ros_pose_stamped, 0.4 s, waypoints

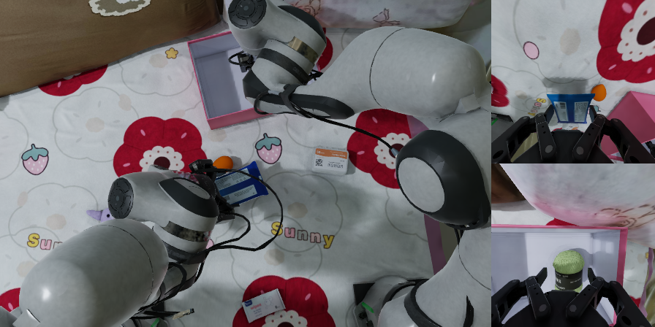R 595 -81 75, 16 -21 -96, 13 -96 23, 89. L 293 51 70, 15 -48 -86, 95 30 0, 79. Camera 113 26 1111, 22 -2 -97, -7 -100 0
right_pose: {position: {x: 0.5952, y: -0.0811, z: 0.0752}, orientation: {x: 0.988, y: 0.076, z: 0.074, w: 0.112}}
right_gripper: {position: 0.0891}
left_pose: {position: {x: 0.2930, y: 0.0510, z: 0.0704}, orientation: {x: 0.569, y: 0.780, z: -0.156, w: 0.210}}
left_gripper: {position: 0.0789}

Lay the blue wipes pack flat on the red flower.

right_pose: {position: {x: 0.5586, y: -0.1010, z: 0.1340}, orientation: {x: 0.992, y: 0.033, z: 0.064, w: 0.103}}
right_gripper: {position: 0.0896}
left_pose: {position: {x: 0.2973, y: 0.0590, z: 0.0850}, orientation: {x: 0.662, y: 0.714, z: -0.103, w: 0.205}}
left_gripper: {position: 0.0590}
